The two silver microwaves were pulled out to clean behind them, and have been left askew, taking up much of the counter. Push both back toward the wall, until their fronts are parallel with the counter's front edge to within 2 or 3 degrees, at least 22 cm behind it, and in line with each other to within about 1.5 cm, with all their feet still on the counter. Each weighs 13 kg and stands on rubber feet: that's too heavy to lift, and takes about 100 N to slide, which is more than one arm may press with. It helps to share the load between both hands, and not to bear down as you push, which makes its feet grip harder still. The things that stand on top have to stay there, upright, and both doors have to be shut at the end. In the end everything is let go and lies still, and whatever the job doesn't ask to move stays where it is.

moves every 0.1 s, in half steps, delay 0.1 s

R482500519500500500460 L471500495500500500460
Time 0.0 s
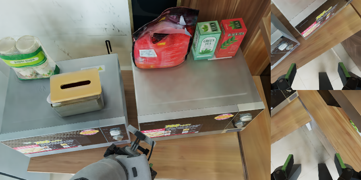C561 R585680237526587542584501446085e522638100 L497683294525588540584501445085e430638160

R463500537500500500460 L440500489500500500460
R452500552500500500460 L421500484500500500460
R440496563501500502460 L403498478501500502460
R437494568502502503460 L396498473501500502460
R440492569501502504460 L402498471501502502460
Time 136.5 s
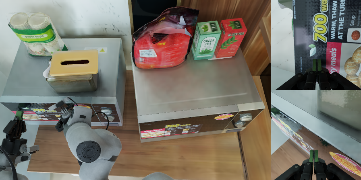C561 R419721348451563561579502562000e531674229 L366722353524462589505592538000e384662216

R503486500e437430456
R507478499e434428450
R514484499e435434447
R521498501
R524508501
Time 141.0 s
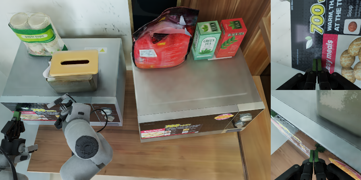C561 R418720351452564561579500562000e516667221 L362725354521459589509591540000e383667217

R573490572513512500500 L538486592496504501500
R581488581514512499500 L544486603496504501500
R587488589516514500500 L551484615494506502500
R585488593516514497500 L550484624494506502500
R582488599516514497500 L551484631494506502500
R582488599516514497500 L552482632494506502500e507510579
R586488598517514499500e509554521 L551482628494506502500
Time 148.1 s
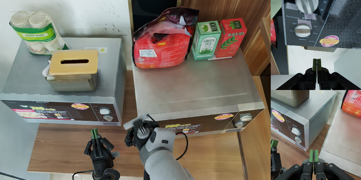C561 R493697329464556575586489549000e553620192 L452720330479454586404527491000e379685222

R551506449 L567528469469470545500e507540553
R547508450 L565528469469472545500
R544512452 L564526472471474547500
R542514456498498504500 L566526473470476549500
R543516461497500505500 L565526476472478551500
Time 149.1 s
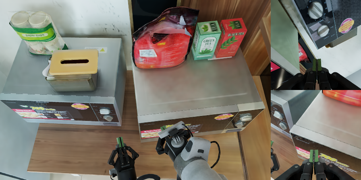C561 R519704325467557575588489547000e567620189 L477725323481463591412466468000e384698242

R541536487493504511500 L569520493485488558500
R542540492493506511500 L573518498489488560500
R549544497493508511500 L572516504492488560500
R550546501493510508500 L572514507493490559500e562488594
R528530500496506508500 L553510509495492545500e553482576
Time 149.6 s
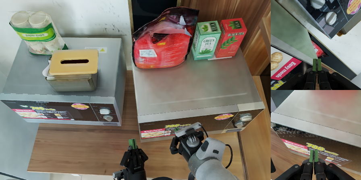C561 R533713325471560574591494541000e573623191 L490727322489463592430437467000e391699255

R519524505498506507500 L549506510497492538500
R511518507498504507500 L542502510500492536500
R508518507498504507500 L536500510501492533500
R507516505499504506500 L532502508501494530500e543470550
R504514505 L526502507500494526500e539468546
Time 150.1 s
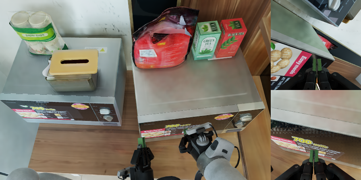C561 R541719327474562574593497536000e576625193 L498727323494461592444425464000e398699264

R497510502500502503500 L522502505499496524500
R494504502 L519498505499496521500
R493502501 L517496505501496520500
R493504501501500502500 L515496503501496520500
R496506501 L515496503501496520500
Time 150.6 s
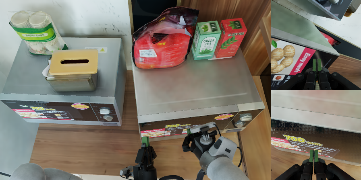C561 R545722328476563573595499532000e576627195 L502727324496460591451421463000e401698268

R493504501500500503500e502504503 L515498503499496518500e533458535
R486500498 L511498501500498516500e532458533
R485498497 L508496501500498513500
R481496495 L506496501500498513500
R481494495 L503496500500498513500
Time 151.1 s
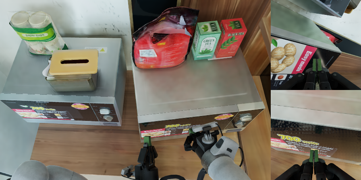C561 R547724329477564573595500531000e577627196 L504727325497459591454419463000e403697271

R481492495 L502498499499498511500
R481492495 L503496498500500510500
R482494494 L502494496501500507500
R488496494 L501494494
R496498495 L499496496
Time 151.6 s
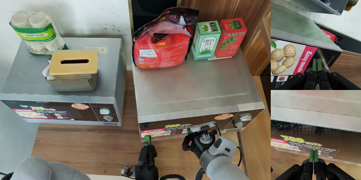C561 R545723329476563573595500532000e577627196 L504727325498459591458417462000e406694273

R501500494 L496500495
R501502494 L496502498
R501502494 L496504498
R499502496 L496504501
L496504501
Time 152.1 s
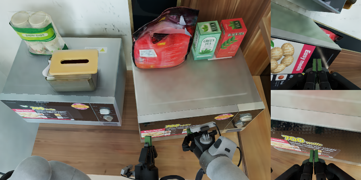C561 R545723329475563573595500532000e577627196 L505726324499459591459417462000e406692273

L496504501
L496504501
L496504501
L496504501
L497504500
L499504498
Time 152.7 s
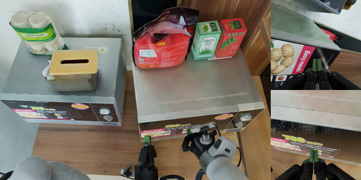C561 R545723329475563573595500532000e577627196 L504726325499459591459417462000e406692273

L502504499
hold
hold
hold
hold
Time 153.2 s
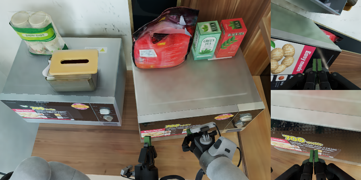C561 R545723329475563573595500532000e577627196 L504727324498460591459417462000e405693273

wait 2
R499498506 L501498507
R502498512500498500500 L500498513
R504498517 L499498518
R507498525 L502498524
R508500529 L506498526
R509504531 L507498528
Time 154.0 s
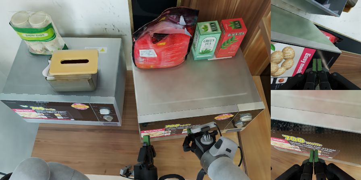C561 R545722329474563574594499533000e578628196 L503727325497460591459417462000e405693272

R508504529 L507498525
R508506527 L508500522
R506506526 L506500523
R504506527 L504500525
R498494540501500502500 L493500536500502497500
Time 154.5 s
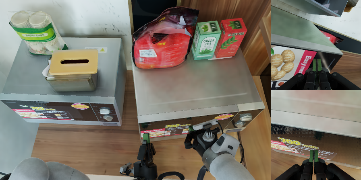C561 R547722331474562574594500533000e581629197 L503727327497459591460417461000e404693272

R498484552505502503500 L480500549503498498500
R502478563508502504500 L473502560505496496500
R502476570508502504500 L473502565505496496500
R505480567507502505500 L466502573505494496500e501480502
R507476576509502505500 L460502581506492495500e501480502
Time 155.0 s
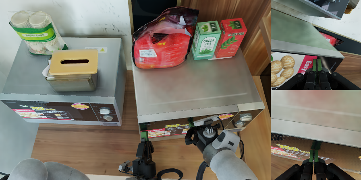C561 R547720335474560575594500533000e581631198 L501727330495459591461417461000e404693271

R509474582509502505500 L459502589506492495500
R509474588509502505500 L454502596507492497500
R511474591509502505500 L450500601506492498500
R511474594509504505500 L447500607506494498500
R509474598509504505500 L443500612506494498500
R510474602509504505500e516550549 L442500616506494498500
R510476605509506505500e516552552 L442500623506494498500e494458492
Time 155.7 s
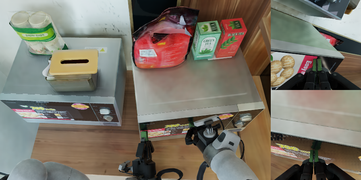C561 R547720335473560575594500534000e582631198 L501727330495459591461417461000e403693271

R510472612508506504500e514552553 L439500628506494498500e493456491
R500500500500500500500 L500500500500500500500
R500500500 L500500500
L500498503
L501498502
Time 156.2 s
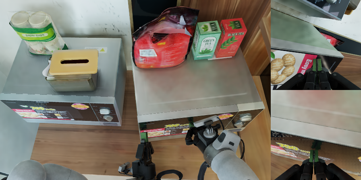C561 R547720335473560575594498535000e583631198 L500727329495461592461416462000e402693270

L506498501
L506498501e509498508
L506498501e509498508
L506496501
L506496501
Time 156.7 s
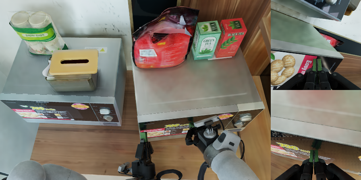C561 R547720335473560575594499535000e583631198 L500728329495461592461416462000e402693270

L506496501
L506496501
L506496501
L504496499
L503496500
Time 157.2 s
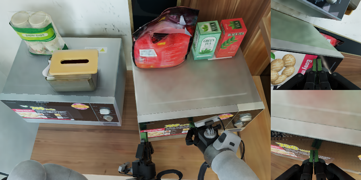C561 R547720334473560575594500534000e583631198 L501727329495461592461416462000e403693270

hold
hold
hold
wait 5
R500504500e495500504
R496514498e485500510
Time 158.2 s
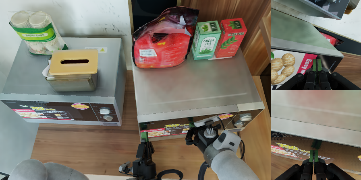C561 R547720335473560575594500534000e582631198 L501727329495460591461417461000e403693271

R492524496497502500500e467498516
R488528492e451496522
R484524487496502498500e437492520
R485514484496502498500e430488515
R486502483e428484509
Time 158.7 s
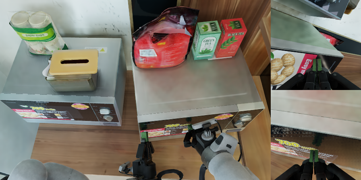C561 R546724333474561575594500533000e575630201 L501727329495460591461417461000e403693271

R489492483496502498500e434484504
R492490483e446488500
R494496487e464492500
R497506490e481498502
R497516493
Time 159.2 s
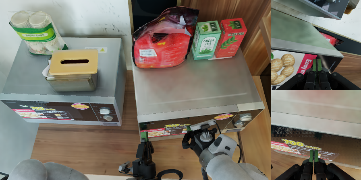C561 R545720331475561575595499532000e564627201 L501727329495459591461417461000e403693271

R497522493
R495524494494498499500
R495524494
R498522497
R502516503
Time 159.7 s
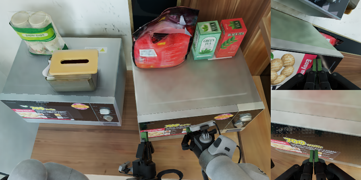C561 R544721329475563574595500532000e563627201 L501727329495459591461417461000e403693271

R502514506
R502510506
R499506506
R498502504
hold
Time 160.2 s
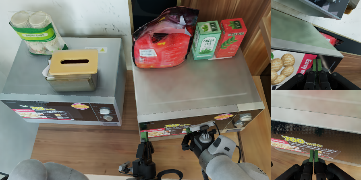C561 R544723330475563573595500532000e564628201 L501727329495459591461417461000e403693271

hold
hold
hold
R502498503 L502500503497504500500
R503498507 L508498504496508498500
R507498515 L508500504496508498500
